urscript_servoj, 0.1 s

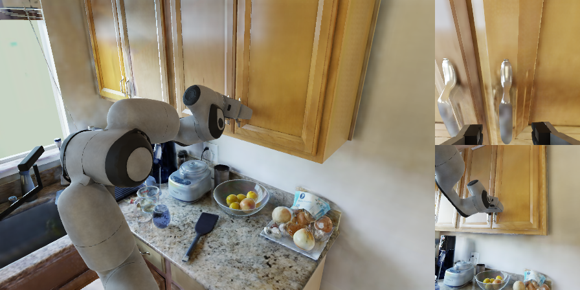R joints -17 -12 26 -121 -16 174 68, 619 144 613, 90 8 -42, 8 -100 -1, 43. Camera -247 -493 938, 70 59 -40, 64 -77 0
servoj([-0.2908, -0.2178, 0.4616, -2.1040, -0.2858, 3.0339, 1.1938])
rq_move(115)

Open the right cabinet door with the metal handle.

servoj([-0.3224, -0.1807, 0.4912, -2.0733, -0.3247, 3.0404, 1.2224])
